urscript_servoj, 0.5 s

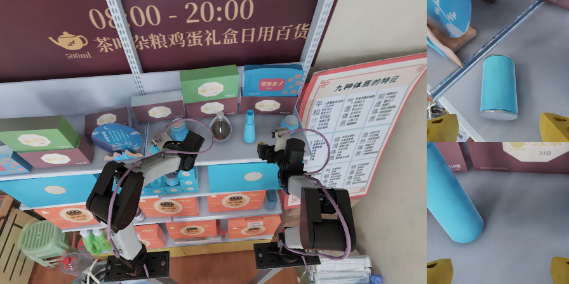R joints -8 78 25 29 -16 -2, 374 -255 68, 90 15 -41, 13 -99 -9, 67. L joints -33 102 63 -32 -53 -65, 372 162 59, 60 56 -57, 67 -74 -2, 55. Camera -153 -19 867, 57 -2 -82, -7 -100 -3
servoj([-0.1339, 1.3700, 0.4314, 0.5018, -0.2761, -0.0284]) # right
rq_move(74) # right
servoj([-0.5812, 1.7764, 1.0990, -0.5611, -0.9288, -1.1389]) # left
rq_move(106) # left

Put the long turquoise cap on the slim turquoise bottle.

servoj([-0.1025, 1.4122, 0.3217, 0.9956, -0.3615, -0.0511]) # right
rq_move(76) # right
rq_move(108) # left
